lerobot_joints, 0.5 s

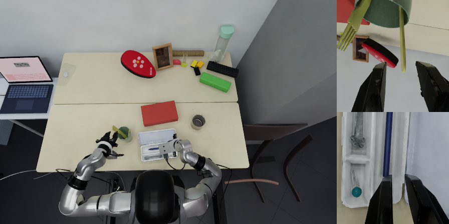R joints -40 -40 38 -30 -25 47 80, 255 -42 63, 17 43 -89, 93 23 29, 14. L joints 4 83 26 -31 59 -39 -37, 289 225 173, 80 -11 -59, -1 98 -20, 33. Camera 73 -30 1009, 36 -1 -93, 1 -100 1
{"right_j1.pos": -40.3, "right_j2.pos": -39.5, "right_j3.pos": 37.9, "right_j4.pos": -29.7, "right_j5.pos": -25.4, "right_j6.pos": 47.4, "right_j7.pos": 79.5, "right_grip.pos": 18, "left_j1.pos": 3.9, "left_j2.pos": 83.3, "left_j3.pos": 26.0, "left_j4.pos": -31.3, "left_j5.pos": 59.2, "left_j6.pos": -38.6, "left_j7.pos": -37.2, "left_grip.pos": 40}

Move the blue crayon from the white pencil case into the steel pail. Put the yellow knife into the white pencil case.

{"right_j1.pos": -61.4, "right_j2.pos": -35.1, "right_j3.pos": 60.2, "right_j4.pos": -23.9, "right_j5.pos": -23.7, "right_j6.pos": 75.3, "right_j7.pos": 85.5, "right_grip.pos": 24, "left_j1.pos": 3.9, "left_j2.pos": 83.3, "left_j3.pos": 26.0, "left_j4.pos": -31.3, "left_j5.pos": 59.2, "left_j6.pos": -38.6, "left_j7.pos": -37.2, "left_grip.pos": 41}
